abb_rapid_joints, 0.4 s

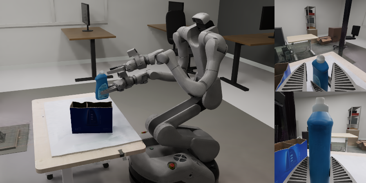R joints -80 -1 -10 -115 -1 -24 0, 519 -107 166, 98 17 -14, 17 -99 0, 56. L joints 47 19 29 -134 -62 64 44, 455 -78 309, 83 -46 -31, -48 -87 0, 74. Base. Camera 941 1645 817, -34 -88 -34, -93 36 0
T_ROB_R: MoveAbsJ [-79.7,-0.8,-10.2,-115.5,-0.9,-23.9,-0.1], vmax, fine, tool0;
T_ROB_R: g_MoveTo 56.4;
T_ROB_L: MoveAbsJ [47.1,18.8,29.2,-134.5,-62.0,63.6,44.3], vmax, fine, tool0;
T_ROB_L: g_MoveTo 73.9;
Set_base [0.0,0.0,0.0];

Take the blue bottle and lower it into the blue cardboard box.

T_ROB_R: g_MoveTo 16.1;
T_ROB_L: MoveAbsJ [42.9,18.2,34.1,-126.4,-57.3,58.1,39.6], vmax, fine, tool0;
T_ROB_L: g_MoveTo 73.6;
Set_base [-0.1,-0.3,0.0];
